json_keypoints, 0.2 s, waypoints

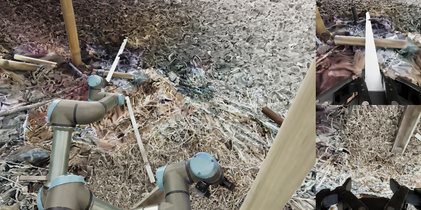R 373 -259 413, 50 -1 -86, 0 100 -1, 88. L 678 829 125, 60 44 -67, 59 -81 0, 33. Camera -211 -458 1352, 54 48 -69, 66 -75 0
{"right": {"points": [312.5, -258.6, 516.4, 373.4, -313.3, 413.4, 372.9, -205.7, 412.2]}, "left": {"points": [606.3, 776.1, 205.5, 694.1, 807.4, 125.4, 662.7, 850.3, 125.3]}}

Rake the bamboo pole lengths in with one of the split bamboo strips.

{"left": {"points": [613.5, 776.3, 195.2, 684.4, 815.5, 106.1, 672.4, 831.9, 106.1]}}
